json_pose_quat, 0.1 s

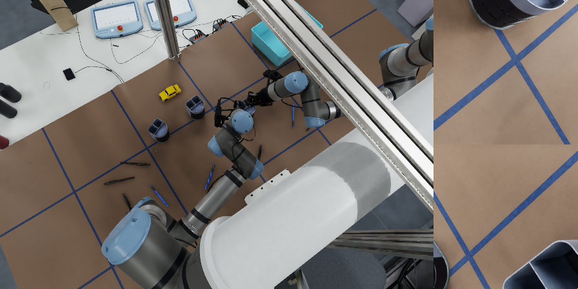R 455 -128 167, 37 34 -86, -54 -68 -50, 25. L 451 -38 167, 43 -26 -87, 68 -54 50, 26. Camera 61 329 1361, 25 -17 -95, -56 -83 0
{"right": {"position": [0.455, -0.128, 0.167], "rotation": [0.231, -0.908, 0.330, -0.119], "gripper": 0.025}, "left": {"position": [0.451, -0.038, 0.167], "rotation": [0.218, 0.867, 0.425, 0.139], "gripper": 0.026}}

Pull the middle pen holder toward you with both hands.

{"right": {"position": [0.454, -0.128, 0.167], "rotation": [0.231, -0.907, 0.330, -0.119]}, "left": {"position": [0.463, -0.012, 0.162], "rotation": [0.218, 0.868, 0.425, 0.139]}}
